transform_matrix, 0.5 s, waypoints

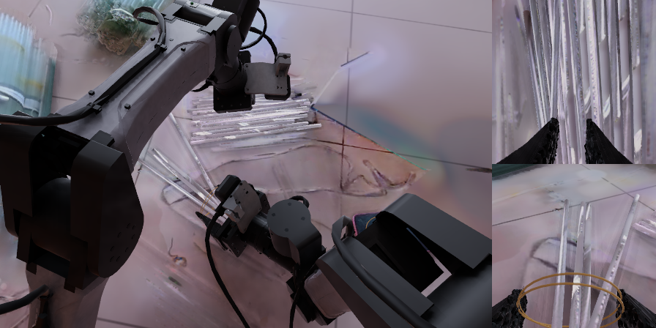R 298 33 35, 57 75 -33, 79 -61 -1, 61. L 496 -27 73, 26 -26 -93, -96 1 -27, 21. Camera 122 -7 581, 42 -3 -91, -3 -100 2
right matrix: 0.211 0.792 0.573 0.298 0.258 -0.610 0.749 0.033 0.943 -0.011 -0.333 0.035; gripper: 0.061
left matrix: -0.077 -0.962 0.260 0.496 -0.965 0.006 -0.261 -0.027 0.250 -0.271 -0.930 0.073; gripper: 0.021

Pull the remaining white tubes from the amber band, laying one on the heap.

right gripper: 0.054
left matrix: -0.317 -0.947 0.053 0.449 -0.916 0.291 -0.277 0.026 0.246 -0.136 -0.960 0.093; gripper: 0.060
